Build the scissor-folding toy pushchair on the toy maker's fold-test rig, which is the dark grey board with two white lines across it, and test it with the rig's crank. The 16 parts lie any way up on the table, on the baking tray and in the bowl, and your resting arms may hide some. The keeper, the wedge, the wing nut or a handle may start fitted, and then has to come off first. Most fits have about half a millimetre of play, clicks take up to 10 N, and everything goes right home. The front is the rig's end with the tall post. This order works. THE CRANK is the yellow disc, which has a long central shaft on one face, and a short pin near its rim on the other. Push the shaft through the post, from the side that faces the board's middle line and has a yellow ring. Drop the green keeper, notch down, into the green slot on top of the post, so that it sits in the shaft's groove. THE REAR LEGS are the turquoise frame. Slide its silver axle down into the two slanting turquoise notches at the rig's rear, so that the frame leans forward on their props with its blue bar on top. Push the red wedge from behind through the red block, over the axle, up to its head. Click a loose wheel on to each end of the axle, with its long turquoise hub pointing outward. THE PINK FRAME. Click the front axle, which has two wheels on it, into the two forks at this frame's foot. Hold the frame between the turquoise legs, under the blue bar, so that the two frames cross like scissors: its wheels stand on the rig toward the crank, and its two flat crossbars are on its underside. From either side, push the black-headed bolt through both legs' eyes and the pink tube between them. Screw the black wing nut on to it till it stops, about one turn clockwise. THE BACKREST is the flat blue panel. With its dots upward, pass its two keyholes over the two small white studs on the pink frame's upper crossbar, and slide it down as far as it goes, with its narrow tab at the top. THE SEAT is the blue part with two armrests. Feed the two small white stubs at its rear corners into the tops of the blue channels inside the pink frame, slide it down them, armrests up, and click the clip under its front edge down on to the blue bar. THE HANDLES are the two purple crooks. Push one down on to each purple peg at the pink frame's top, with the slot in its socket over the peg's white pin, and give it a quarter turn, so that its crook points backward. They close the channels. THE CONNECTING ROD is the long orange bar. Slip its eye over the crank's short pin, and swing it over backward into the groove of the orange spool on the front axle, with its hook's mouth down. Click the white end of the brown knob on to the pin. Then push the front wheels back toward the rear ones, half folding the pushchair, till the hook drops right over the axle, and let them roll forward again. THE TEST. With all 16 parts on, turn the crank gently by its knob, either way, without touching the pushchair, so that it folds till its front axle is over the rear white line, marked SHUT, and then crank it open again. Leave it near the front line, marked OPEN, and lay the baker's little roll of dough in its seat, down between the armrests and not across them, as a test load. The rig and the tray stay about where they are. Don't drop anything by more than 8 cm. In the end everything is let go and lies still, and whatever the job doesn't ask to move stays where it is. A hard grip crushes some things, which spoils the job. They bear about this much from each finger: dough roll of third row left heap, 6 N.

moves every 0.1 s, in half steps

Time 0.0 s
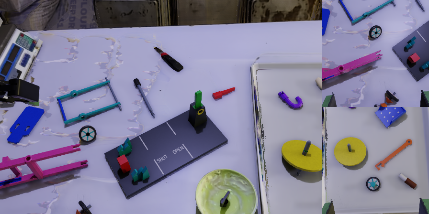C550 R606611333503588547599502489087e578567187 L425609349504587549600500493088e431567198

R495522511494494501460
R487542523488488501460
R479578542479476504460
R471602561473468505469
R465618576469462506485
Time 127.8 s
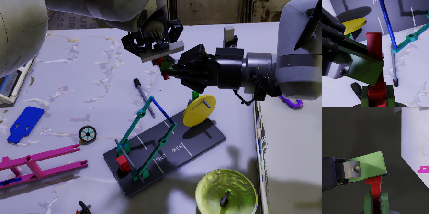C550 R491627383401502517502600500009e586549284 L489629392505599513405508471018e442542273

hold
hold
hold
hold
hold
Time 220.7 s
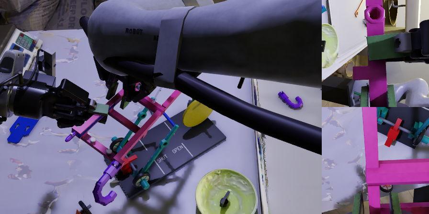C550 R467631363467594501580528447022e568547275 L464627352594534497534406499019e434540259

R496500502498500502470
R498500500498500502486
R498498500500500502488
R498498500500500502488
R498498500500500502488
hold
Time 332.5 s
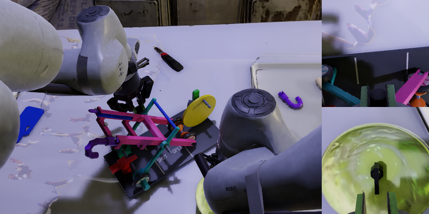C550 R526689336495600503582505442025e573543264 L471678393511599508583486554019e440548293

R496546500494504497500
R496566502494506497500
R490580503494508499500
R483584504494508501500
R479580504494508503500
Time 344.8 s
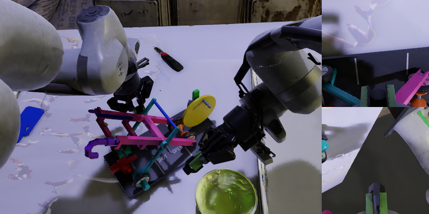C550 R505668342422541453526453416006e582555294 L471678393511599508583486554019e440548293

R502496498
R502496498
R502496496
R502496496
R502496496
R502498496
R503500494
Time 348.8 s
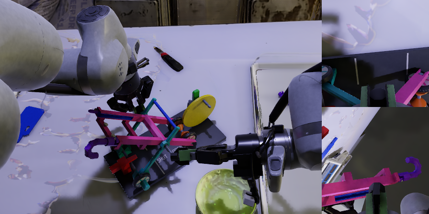C550 R498660345401513504487423438006e610556288 L471678393511599508583486554019e440548293

R501504494
R501504494
R499496494503508506493
R496490496504520517493
R494482497507532527493
R493476493508540535493
R497472494507546541493
R500472498507550543493
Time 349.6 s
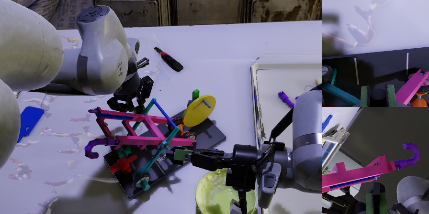C550 R496657345402502518487423438006e613558289 L471678393511599508583486554019e440548293

R504474504507552543493
R505480507505554541493
R507486509503556539493
R503496508500556536493
R501508506496558532493
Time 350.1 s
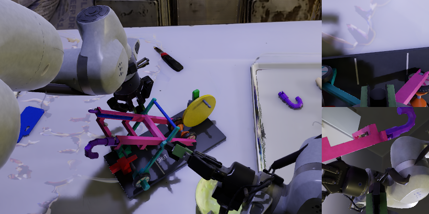C550 R496652345415476547488422439006e625575299 L471678393511599508583486554019e440548293

R499518506493558527493
R501536506486558520493
R505552507480558514493
R509566507475550503493
R513574506472542495493
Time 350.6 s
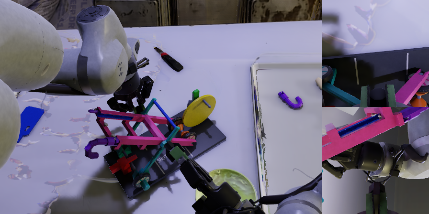C550 R495657347437471572482415450006e628597311 L471678393511599508583486554019e440548293

R516572504473530489493
R518564502476522485493
R518558500478516483493e510522499
R518554498480512482493e511510495
R517554494480510480493
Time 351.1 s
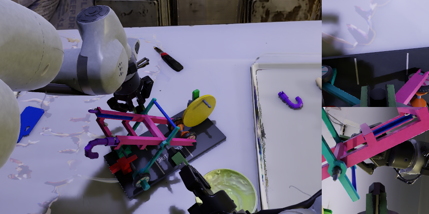C550 R496666349443483580476410464006e629605313 L471678393511599508583486554019e440548293

R517552492480508480493
R517550492480506480493
R517548492480506480493
R517534490486506482493
R515522490490506485493e522506486
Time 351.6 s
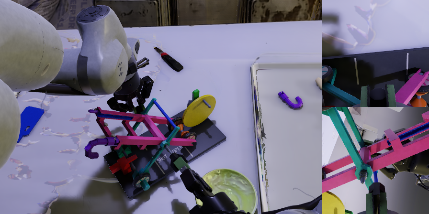C550 R497673350443495582469409473006e629605313 L471678393511599508583486554019e440548293

R514514488493504487493e520506488
R512512487495504489493
R514512488495504489493
R512510487495504489493
R510508487497504492493
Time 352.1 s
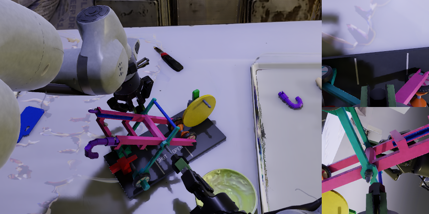C550 R498675349444499583465410475006e631605312 L471678393511599508583486554019e440548293

R507504489498504496493
R507502495
R504502498
hold
hold
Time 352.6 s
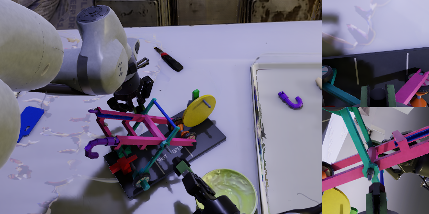C550 R498675348444500583464410476006e632606311 L471678393511599508583486554019e440548293

hold
hold
hold
hold
hold
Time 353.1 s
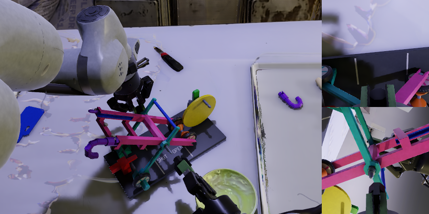C550 R499675348445500584463410476006e632606311 L471678393511599508583486554019e440548293

R496500498
R494498497
R494498497
R492502503
R491506509
R490510513
R490514519
R489512521e504524502
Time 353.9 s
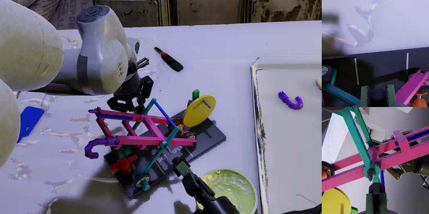C550 R498676348445500584463410476006e631607312 L471678393511599508583486554019e440548293

R487512525e506530503
R487512525
R485510524
R483510524
R484508520
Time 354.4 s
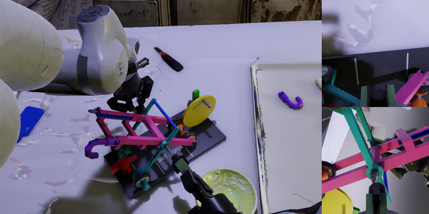C550 R498676350447500585464410477006e631610312 L471678393511599508583486554019e440548293

R484508516e506518499
R486506512e506514499
R486504512
R488504513
R490502513
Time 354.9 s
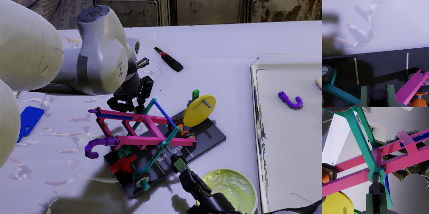C550 R497677351446501584463410477006e631611313 L471678393511599508583486554019e440548293

R493500511
R495498507
R498496504
R500496500
R500496498
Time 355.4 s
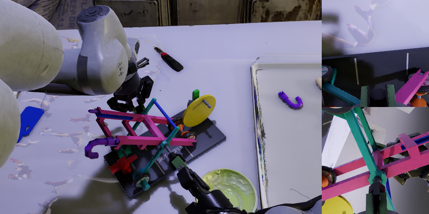C550 R496678353445501584463410477006e631612313 L471678393511599508583486554019e440548293

R502496498
R502498498
R504498498
R504500498
R504500498
R504500498
R504500498
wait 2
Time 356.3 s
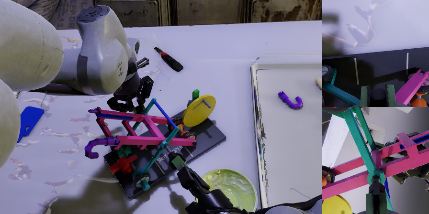C550 R496677353445500583464410476006e632612312 L471678393511599508583486554019e440548293

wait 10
R502502500
R504502502
R504502502
hold
hold
hold
hold
R497500506
R493500511
R488498517
R485498522
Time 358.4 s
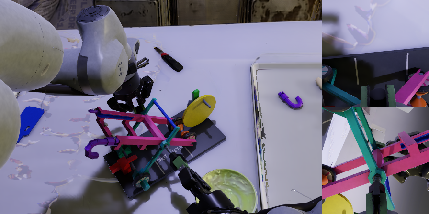C550 R496677353445500584464410476006e632612312 L471678393511599508583486554019e440548293

R485498522e498512502
R483500526e498516504
R479502526
R481502526
R481502526
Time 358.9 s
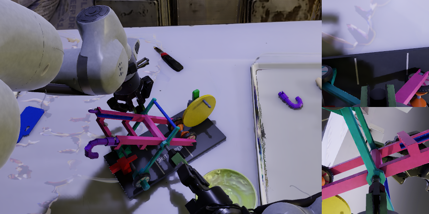C550 R495677355445499583464410475006e632613312 L471678393511599508583486554019e440548293

R483500528
R485500526e500524502
R485500522e500524502
R487500521
R487500521
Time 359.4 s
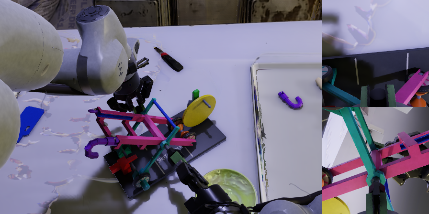C550 R495677355444499583464410475006e632614312 L470678393511599508583486554019e440548293

R487500521
R487500521
R487500521
R489502521
R490502519
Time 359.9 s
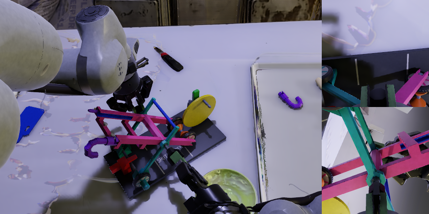C550 R495677356445500583464410476006e633615312 L470678394511599508583486554019e440548293

R490502519
R490502519
R492502515
R495502509
R500502504 L502502498
R500502502
R498504500
R498506498
R498506498e506516497
R498506498e506516497
R498506498
R498506498
R498506498
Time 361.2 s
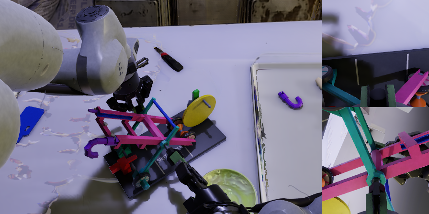C550 R495677356445500584464410476006e634616311 L470678394511599508583486554019e440548293

R498506500
R498504500
hold
hold
hold
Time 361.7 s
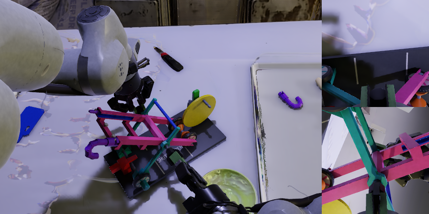C550 R494677356445500584464410476006e634618311 L471678393511599508583486554019e440548293

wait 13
R498500502
R493500507
R493500507473498537493
R493500507449498575493
R493500509427498606493
R493500509417500621493e536586464
